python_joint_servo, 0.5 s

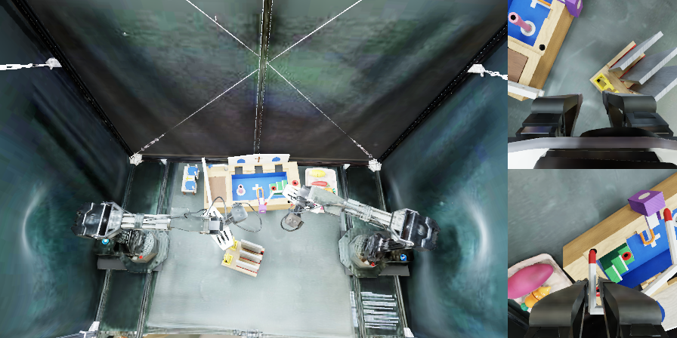R joints -24 -9 18 -9 69 -84, 172 -161 191, 22 11 -97, 43 88 20, 7. L joints 1 -8 13 9 70 -32, 34 112 211, 14 -25 -96, -86 -51 0, 24. Camera -198 29 1249, 43 -2 -90, 2 -100 3
right.servo_j([-0.416, -0.153, 0.310, -0.155, 1.211, -1.463])
right.gripper.move(0.007)
left.servo_j([0.012, -0.147, 0.233, 0.154, 1.230, -0.566])
left.gripper.move(0.024)

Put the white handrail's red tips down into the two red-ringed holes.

right.servo_j([-0.365, -0.138, 0.367, -0.540, 1.134, -1.514])
right.gripper.move(0.000)
left.servo_j([0.013, -0.137, 0.233, 0.153, 1.232, -0.566])
